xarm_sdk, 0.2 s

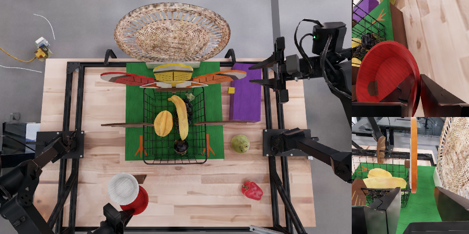R 200 -235 350, 0 94 -35, 100 3 8, 31. L -223 141 231, 39 -61 -69, -79 16 -59, 5. Camera -2 -3 920, 13 -1 -99, 0 -100 1
right.set_servo_cartesian([200.2, -234.8, 349.9, 166.5, -68.8, 104.4])
right.set_gripper_position(335)
left.set_servo_cartesian([-223.1, 140.8, 230.7, -139.7, -24.9, -120.7])
left.set_gripper_position(49)

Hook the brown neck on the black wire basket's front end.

right.set_servo_cartesian([200.2, -234.9, 349.9, 166.4, -68.8, 104.4])
right.set_gripper_position(338)
left.set_servo_cartesian([-233.2, 105.3, 235.1, -139.4, -26.2, -122.2])
left.set_gripper_position(0)
